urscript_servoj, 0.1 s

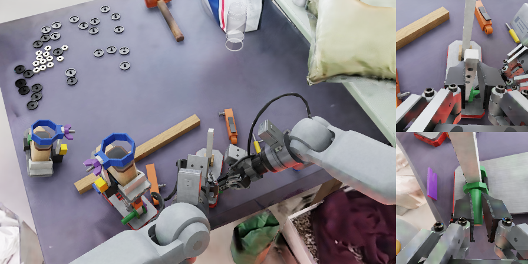R joints -24 39 -30 69 46 -20 -48, 517 -181 43, 22 71 -67, 78 -53 -31, 13. L joints 4 -73 61 -94 -85 18 -47, 533 -160 136, 63 -46 -62, -55 -83 6, 15. Camera 107 52 1030, 50 -23 -84, -42 -91 0
servoj([-0.4107, 0.6879, -0.5206, 1.2116, 0.8107, -0.3499, -0.8419]) # right
rq_move(220) # right
servoj([0.0696, -1.2753, 1.0632, -1.6462, -1.4807, 0.3109, -0.8182]) # left
rq_move(216) # left

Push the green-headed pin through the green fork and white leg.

servoj([-0.4104, 0.6885, -0.5167, 1.2093, 0.8150, -0.3542, -0.8423]) # right
rq_move(255) # right
servoj([0.0711, -1.2784, 1.0633, -1.6462, -1.4839, 0.3126, -0.8142]) # left
rq_move(255) # left
